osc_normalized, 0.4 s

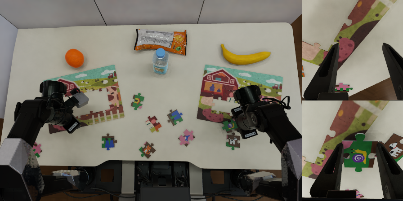R 215 -277 34, -1 0 -100, -95 -32 1, 44. L 223 329 66, 0 0 -100, -69 -72 1, 59. Camera 147 -2 849, 19 5 -98, 1 -100 -5

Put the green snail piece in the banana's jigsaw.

[0.158, -0.195, 0.011, -0.005, -0.005, -0.293, 0.22, 0.000, 0.000, 0.000, 0.000, 0.000, 0.000, -0.20]
